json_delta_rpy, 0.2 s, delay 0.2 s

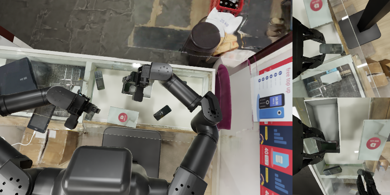R 445 18 36, 3 42 -91, 6 90 42, 39. L 272 216 10, 0 0 -100, 37 93 0, 43. Camera 215 -100 1006, 15 0 -99, 10 -100 1

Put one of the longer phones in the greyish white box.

{"right": {"position": {"x": -1.9, "y": -1.4, "z": 14.4}, "rotation": {"roll": 0.0, "pitch": 0.1, "yaw": -0.2}, "grip": 0.42}, "left": {"position": {"x": 2.2, "y": -6.1, "z": 16.8}, "rotation": {"roll": -0.4, "pitch": -0.6, "yaw": -1.8}, "grip": 0.31}}
